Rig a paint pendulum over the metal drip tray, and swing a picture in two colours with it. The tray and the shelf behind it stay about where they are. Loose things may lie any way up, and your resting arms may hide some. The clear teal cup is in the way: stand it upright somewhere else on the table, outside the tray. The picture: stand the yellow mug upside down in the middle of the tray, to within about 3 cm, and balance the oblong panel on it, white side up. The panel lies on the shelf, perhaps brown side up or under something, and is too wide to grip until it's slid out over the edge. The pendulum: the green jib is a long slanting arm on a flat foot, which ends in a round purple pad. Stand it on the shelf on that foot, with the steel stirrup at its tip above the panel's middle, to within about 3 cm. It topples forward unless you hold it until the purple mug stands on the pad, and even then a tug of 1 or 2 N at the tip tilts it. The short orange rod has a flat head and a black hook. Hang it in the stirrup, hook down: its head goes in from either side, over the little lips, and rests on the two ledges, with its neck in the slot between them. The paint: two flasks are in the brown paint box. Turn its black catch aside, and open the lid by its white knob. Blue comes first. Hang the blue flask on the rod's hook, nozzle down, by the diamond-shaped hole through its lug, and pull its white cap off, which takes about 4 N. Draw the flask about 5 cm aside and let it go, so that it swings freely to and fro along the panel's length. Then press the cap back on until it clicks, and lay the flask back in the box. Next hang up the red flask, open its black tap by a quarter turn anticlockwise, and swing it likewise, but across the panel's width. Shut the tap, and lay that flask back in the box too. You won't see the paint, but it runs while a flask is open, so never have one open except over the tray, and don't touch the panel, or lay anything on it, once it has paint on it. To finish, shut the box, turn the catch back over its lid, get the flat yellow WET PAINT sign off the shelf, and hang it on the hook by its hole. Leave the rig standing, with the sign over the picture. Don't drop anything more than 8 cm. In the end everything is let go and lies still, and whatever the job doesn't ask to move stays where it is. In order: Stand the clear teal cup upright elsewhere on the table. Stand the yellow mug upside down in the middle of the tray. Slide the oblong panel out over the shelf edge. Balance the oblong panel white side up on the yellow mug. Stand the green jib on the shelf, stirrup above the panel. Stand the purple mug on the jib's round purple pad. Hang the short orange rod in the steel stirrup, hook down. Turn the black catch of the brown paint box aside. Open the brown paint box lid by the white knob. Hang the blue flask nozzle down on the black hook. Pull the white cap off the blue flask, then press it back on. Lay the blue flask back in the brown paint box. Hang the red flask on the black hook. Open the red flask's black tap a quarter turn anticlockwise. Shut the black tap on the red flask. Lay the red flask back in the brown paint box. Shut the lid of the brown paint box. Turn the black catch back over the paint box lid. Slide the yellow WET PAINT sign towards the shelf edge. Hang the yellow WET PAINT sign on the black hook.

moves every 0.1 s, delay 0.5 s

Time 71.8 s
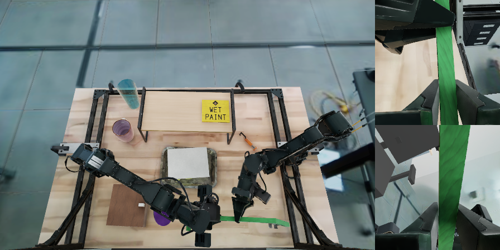C565 R539704256467504406469405507015 L527710259575565490491495401014

hold
hold
L500500500500500500522
L500500500500500500522
L500500500500500500518
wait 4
L495497500
L491493501
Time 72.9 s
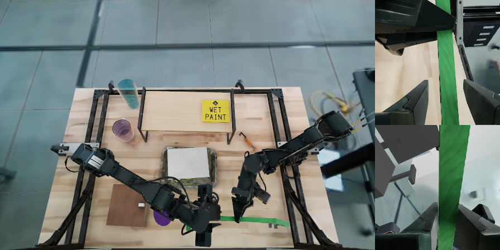C565 R539704256467504406469405507015 L527709259575565490491495401034

L488491502
L489492502
L490494502
L490494502
L488492502
L489493502
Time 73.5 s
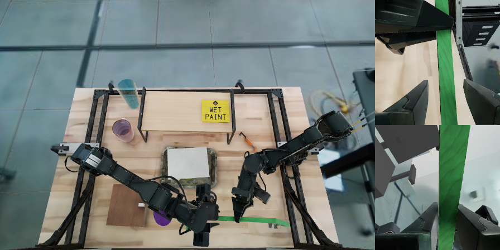C565 R539704256467504406469405507015 L525707259575565490491495401034

L494496501
L498501501
L501501501
hold
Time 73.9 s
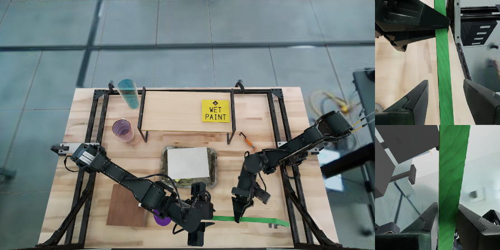C565 R539704256467504406469405507015 L521704260575565490491495401034

hold
hold
hold
hold
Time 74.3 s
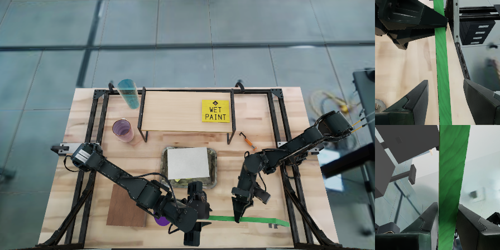C565 R539704256467504406469405507015 L518702260575565490491495401034

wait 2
L498500506500498501500
L495501511499496502500
L494500515499495502500
L495500514499495502500
L495501514499495502500
L495500514499495502500
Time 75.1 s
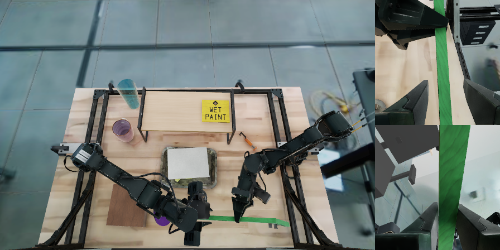C565 R539704256467504406469405507015 L518702260575565490491495401034

L495500515499495502500
L494500514499496502500
L494501514499495501500
L494501514499495501500
